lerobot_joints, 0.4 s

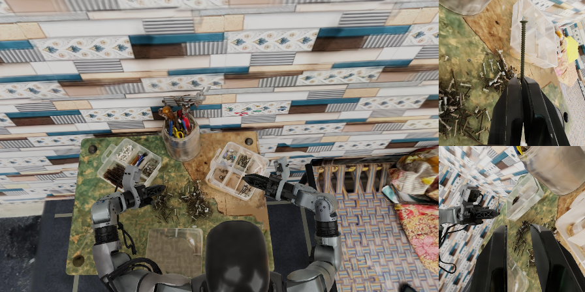R joints -39 -32 -10 -2 84 68 18, 314 -49 186, 42 89 -15, 50 -37 -78, 18. L joints -39 63 3 20 -59 71 -50, 314 204 123, 47 -75 -47, -35 -65 68, 2. Camera -38 52 1095, 45 -2 -89, -3 -100 1
{"right_j1.pos": -39.4, "right_j2.pos": -32.4, "right_j3.pos": -9.5, "right_j4.pos": -2.3, "right_j5.pos": 83.9, "right_j6.pos": 68.5, "right_j7.pos": 17.9, "right_grip.pos": 22, "left_j1.pos": -38.6, "left_j2.pos": 62.9, "left_j3.pos": 2.9, "left_j4.pos": 19.7, "left_j5.pos": -59.4, "left_j6.pos": 70.6, "left_j7.pos": -49.9, "left_grip.pos": 2}

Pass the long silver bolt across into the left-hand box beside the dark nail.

{"right_j1.pos": -39.2, "right_j2.pos": -32.6, "right_j3.pos": -9.9, "right_j4.pos": -2.4, "right_j5.pos": 84.4, "right_j6.pos": 68.6, "right_j7.pos": 17.9, "right_grip.pos": 22, "left_j1.pos": -45.1, "left_j2.pos": 67.5, "left_j3.pos": -5.4, "left_j4.pos": 24.0, "left_j5.pos": -51.1, "left_j6.pos": 68.2, "left_j7.pos": -52.4, "left_grip.pos": 0}
